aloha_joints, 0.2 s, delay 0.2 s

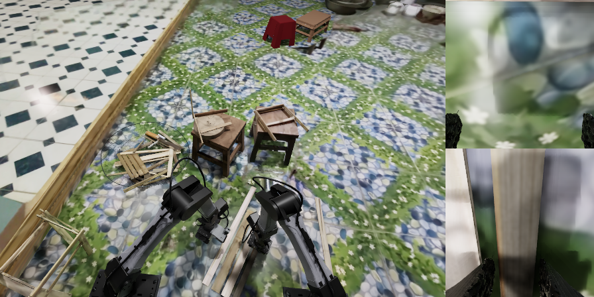R joints 31 159 58 12 -1 55, 242 -168 -276, 1 0 -100, -41 -91 -1, 36. L joints -40 154 75 -11 -1 73, 280 77 -230, 1 0 -100, -92 40 0, 89. Camera -87 15 843, 65 2 -76, 8 -100 3
[-0.692, 2.683, 1.315, -0.194, -0.016, 1.280, 0.94, 0.543, 2.777, 1.018, 0.203, -0.012, 0.961, 0.38]

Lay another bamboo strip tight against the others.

[-0.692, 2.683, 1.315, -0.194, -0.016, 1.280, 0.95, 0.542, 2.714, 1.001, 0.160, -0.011, 0.951, 0.34]
